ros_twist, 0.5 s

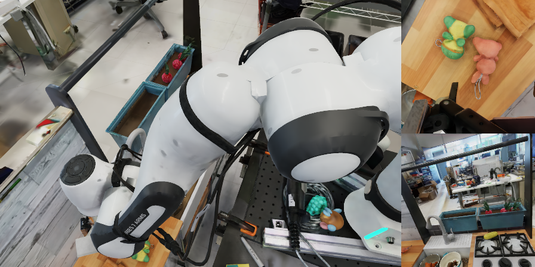R 607 283 216, 0 2 -100, 77 64 1, 89. Camera 286 422 1017, 25 -55 -80, -91 -41 0

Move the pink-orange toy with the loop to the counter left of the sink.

twist: {linear: {x: -0.032, y: 0.001, z: 0.042}, angular: {x: 0.00, y: 0.00, z: 0.00}}
gripper: {position: 0.089}
